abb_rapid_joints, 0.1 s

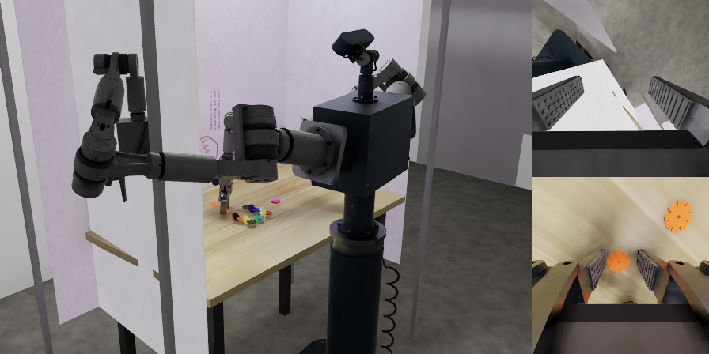R joints -39 98 81 -64 20 101 2, 532 -98 14, 7 4 -100, 51 -86 0, 43. L joints 21 13 -56 -106 70 -111 -8, 278 505 311, 1 0 -100, 66 75 0, 81. Camera -717 1386 840, 55 -76 -34, -81 -58 0
T_ROB_R: MoveAbsJ [-38.6,98.1,81.1,-63.5,19.7,100.8,2.1], vmax, fine, tool0;
T_ROB_R: g_MoveTo 43.2;
T_ROB_L: MoveAbsJ [20.9,13.4,-55.7,-105.6,70.0,-111.2,-7.8], vmax, fine, tool0;
T_ROB_L: g_MoveTo 80.6;

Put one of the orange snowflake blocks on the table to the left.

T_ROB_R: g_MoveTo 39.1;
